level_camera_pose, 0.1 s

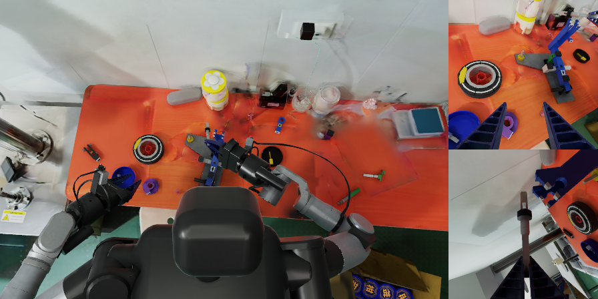R -58 998 352, -75 20 62, -12 89 -44, 8. L -315 1037 231, 55 50 67, 83 -29 -47, 49. Camera 1244, 0 95 31, 100 0 0
R486750338425520562488589456008 L421759308555550567583471453049

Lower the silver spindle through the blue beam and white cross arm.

R482750335422530554487578438000 L421759308555550567583471453050
